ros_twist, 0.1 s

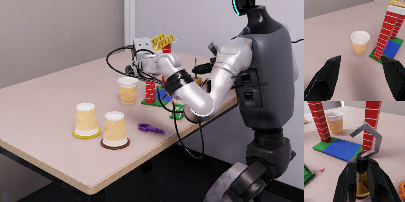R 285 -144 83, 74 64 -20, 66 -76 -1, 13. L 286 196 170, 75 -56 -34, -60 -80 0, 58. Camera -489 1169 564, 55 -75 -37, -80 -60 1

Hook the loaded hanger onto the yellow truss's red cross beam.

right_twist: {linear: {x: 0.130, y: 0.180, z: 0.055}, angular: {x: 0.01, y: 0.06, z: -0.50}}
right_gripper: {position: 0.000}
left_twist: {linear: {x: 0.000, y: 0.000, z: 0.000}, angular: {x: 0.00, y: 0.00, z: 0.00}}
left_gripper: {position: 0.059}
